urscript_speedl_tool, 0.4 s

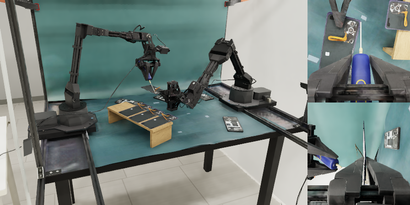R 52 430 1267, -55 0 83, 1 100 1, 2. L -22 357 1278, 8 95 -29, -64 -17 -75, 27. Camera 553, 0 36 93, 100 -1 0

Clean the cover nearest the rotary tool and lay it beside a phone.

speedl(in_tool([0.001, 0.002, -0.002, 0.00, 0.00, 0.00]), a=5) # right
rq_move(255) # right
speedl(in_tool([0.002, 0.000, 0.000, -0.02, 0.00, -0.03]), a=5) # left
rq_move(255) # left
